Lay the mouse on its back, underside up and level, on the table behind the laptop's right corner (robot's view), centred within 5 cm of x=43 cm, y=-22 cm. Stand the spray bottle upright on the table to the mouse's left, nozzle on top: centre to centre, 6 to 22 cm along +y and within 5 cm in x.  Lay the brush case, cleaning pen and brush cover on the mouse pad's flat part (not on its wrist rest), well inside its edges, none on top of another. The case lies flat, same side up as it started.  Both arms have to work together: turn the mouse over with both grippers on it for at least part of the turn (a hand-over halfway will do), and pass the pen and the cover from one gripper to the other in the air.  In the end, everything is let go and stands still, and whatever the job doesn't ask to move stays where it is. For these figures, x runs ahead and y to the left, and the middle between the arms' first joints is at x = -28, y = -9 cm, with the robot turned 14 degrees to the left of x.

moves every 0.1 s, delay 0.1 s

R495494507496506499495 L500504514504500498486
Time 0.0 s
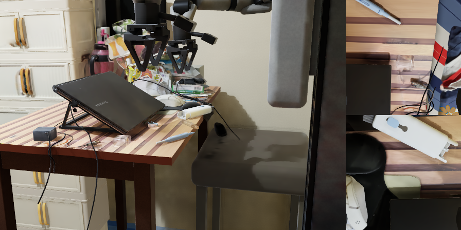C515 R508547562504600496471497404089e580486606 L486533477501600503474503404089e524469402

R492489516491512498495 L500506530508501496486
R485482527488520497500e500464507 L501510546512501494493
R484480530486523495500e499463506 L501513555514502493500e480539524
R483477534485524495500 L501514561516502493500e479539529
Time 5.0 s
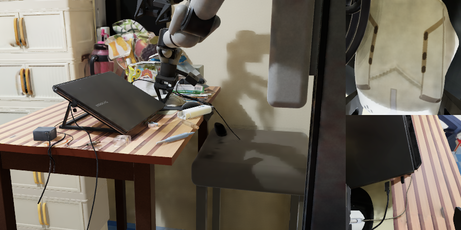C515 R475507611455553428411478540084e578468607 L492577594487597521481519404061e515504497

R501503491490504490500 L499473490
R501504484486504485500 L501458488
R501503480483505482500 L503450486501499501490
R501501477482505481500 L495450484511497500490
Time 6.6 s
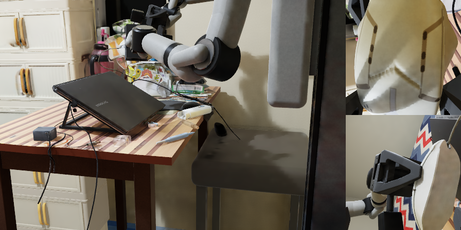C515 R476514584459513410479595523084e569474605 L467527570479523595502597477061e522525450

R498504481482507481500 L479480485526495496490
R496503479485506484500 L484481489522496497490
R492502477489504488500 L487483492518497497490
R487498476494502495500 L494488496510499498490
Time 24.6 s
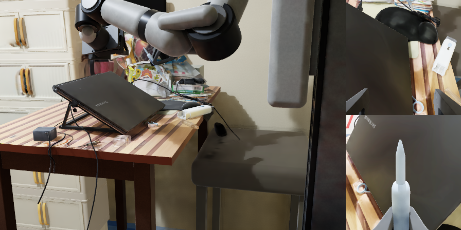C515 R483543575445551434439530574011e575457602 L463531516535550579594480472052e518509423

R504515523526501484490 L504541450478500512500e512474467
R500514520526500484490e491497499 L504541453479501512500
R495514512525499485490e482503499 L504546457480502511500
R493514511525499486490 L506549460481503511500
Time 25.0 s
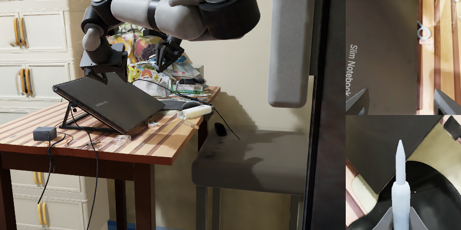C515 R486550586462584461447514583011e572452601 L464547497523577559597489477052e523500411

R495518509526499484490 L506547465483504510500
R489513510527498485490 L505545468485504510500
R486511506526497487490 L504537475488503508500
R487512505525497487490 L504530479490502506500
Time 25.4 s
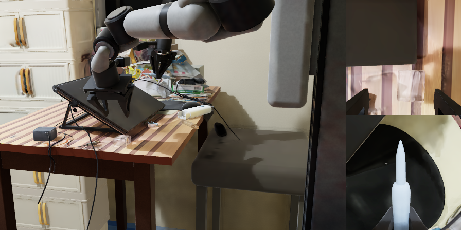C515 R485557591483599496447495585011e559456598 L465565483513591539596498474052e526498407

R491517503518498490490 L501515489495501503500
R492520501511498495490 L500506496
R497515500505499497490e490516496 L500502499
R502507502503500498490 L500502498e498496500
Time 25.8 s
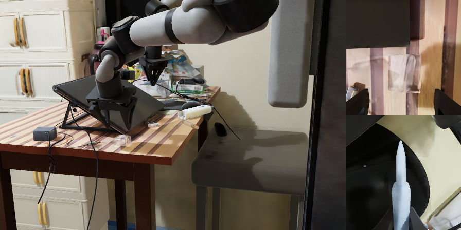C515 R482563592495598517443483581011e546462592 L466570480510594533596500472052e528498407

L500501498
R499498500 L498500498
R498498502 L498499499
R498498502
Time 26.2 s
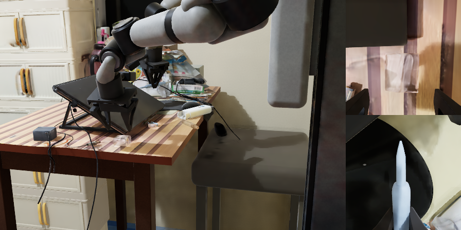C515 R482565592496598518443483581011e546464592 L467571479510594532596500472052e527497406

R499499501
hold
hold
hold
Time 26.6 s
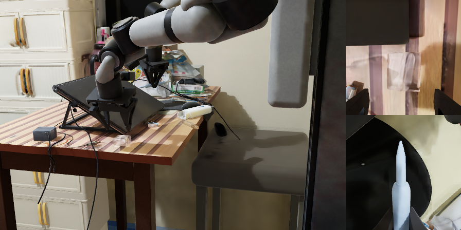C515 R482564592496598519443483581011e545464592 L466570479509594532596500472052e527497406

hold
R495513498499494502490
R491527496498488503490
R500534495497480501490
R507533493497474499490
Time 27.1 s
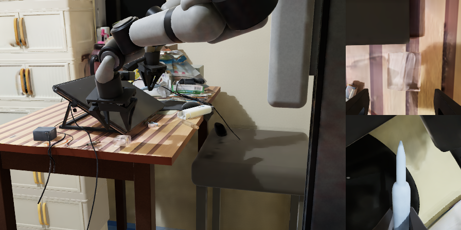C515 R478569593489598518435479573011e545466592 L466570479509594532596500472052e527497406

R507523497497474499490
R505516501498475500490
R506511504499480499490
R504507505499485499490
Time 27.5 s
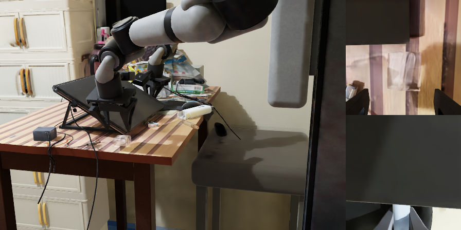C515 R480579590483598509412481544011e547467592 L466570479509594532596500472052e527497406

R501502503499492500490
R503501502
R505501502
R503501501
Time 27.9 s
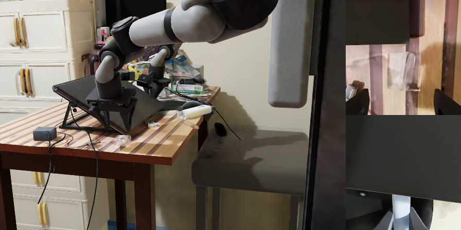C515 R479580591482598507409480535011e547467593 L466570479509594532596500472052e527497406

R503501501
R503501501
R503501500
R502501501
hold
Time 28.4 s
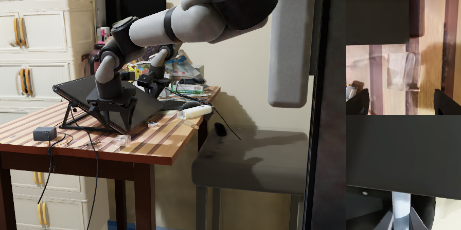C515 R480580591482598507408481535011e548467593 L466570479509594532596500472052e527497406

hold
R501500501500500499538
R501499501500500499538
R503488499500500500530
R505477497500500500510
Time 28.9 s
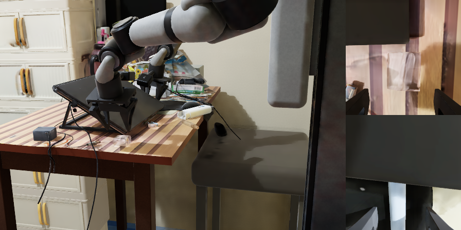C515 R480579592483598507408481535043e548465593 L466570479509594532596500472052e527497406

R510463492
R513454489
R523462479498505499500
R530473472498509498500
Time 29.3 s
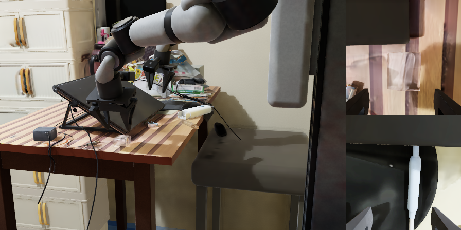C515 R488564587485599507409483537047e555455595 L466570479509594532596500472052e527497406

R534491462497511497500
R533504459497513496500e505512506
R532510459497514496500e501522507
R536514456495514495500
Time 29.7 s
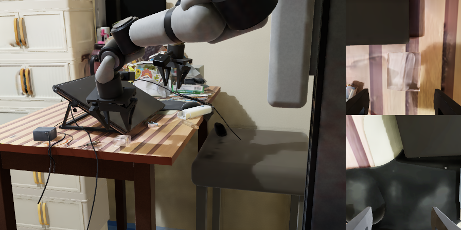C515 R500562574490599506415488551047e558454596 L466570479509594532596500472052e527497406

R535513459496513494500
R531511462496512495500
R522508468497509497500
R520507473497507497500
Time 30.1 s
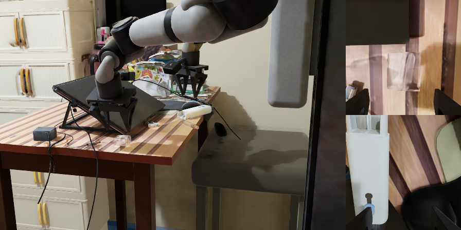C515 R514567559498600502425497566047e558463598 L466570479509594532596500472052e527497406

R509503485499503499500
R501500493e501509501
R498499497e501506501
R499500497
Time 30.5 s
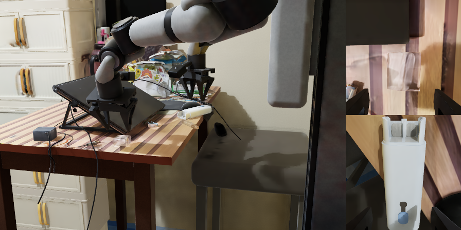C515 R518568554500600500428500569047e558468598 L466570479509594532596500472052e527497406

hold
R498499500
hold
hold
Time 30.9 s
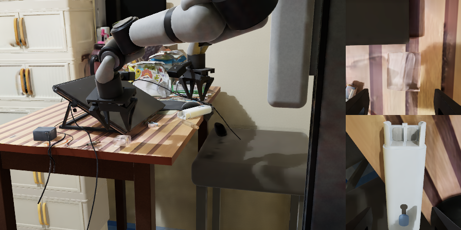C515 R518568553500600500428500569047e558468598 L466570479509594532596500472052e527497406

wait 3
R500500500500500500509
R500500500500500500509
R500500500500500500505
hold
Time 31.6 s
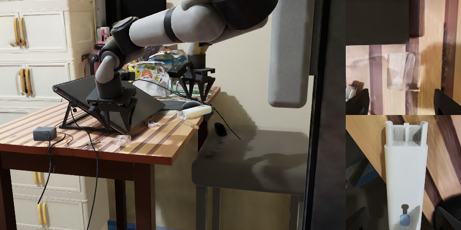C515 R518568553500600500428500569055e558469598 L466570479509594532596500472052e527497406

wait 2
R497509499
R496518499
R496521500
R497517497
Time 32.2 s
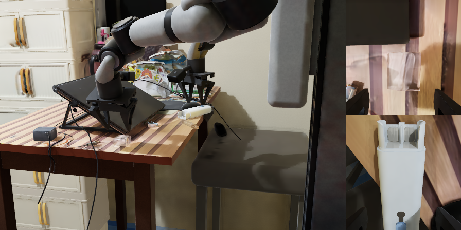C515 R517573554500600502428499569055e557472598 L466570479509594532596500472052e527497406

R498515498
R499515498
R500510498
R501504497
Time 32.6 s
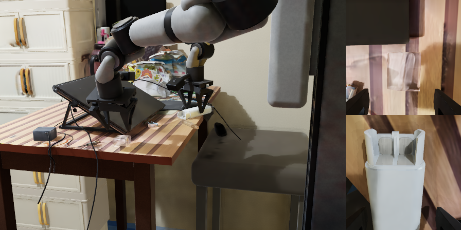C515 R517578554499600502428498569055e555475597 L466570479509594532596500472052e527497406

R500500497
R500501498
hold
R500500498
hold
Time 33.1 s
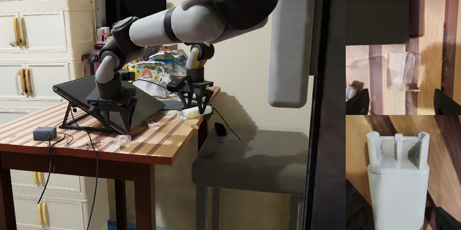C515 R517579554500600502428499569055e555476597 L466570479509594532596500472052e527497406

hold
R499500498499501500469
R499500497499501500469
R499500498500500500482
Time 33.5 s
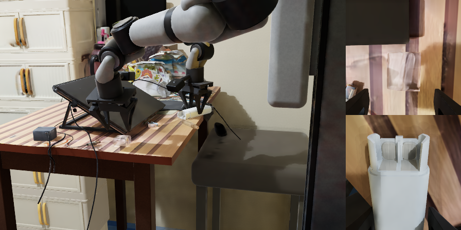C515 R516579554499600501428499569040e555476597 L466570479509594532596500472052e527497406

R500500499500500500487
R501487500500501499487
R501473501500501499487
R487463510496497503490
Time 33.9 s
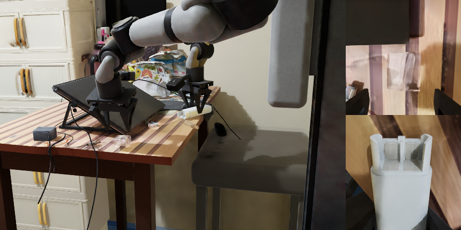C515 R517576552501600499428501569038e556474597 L466570479509594532596500472052e527497406

R475462524494494507490
R465470539492491510490
R462479541488489510490
R462486545488489509490
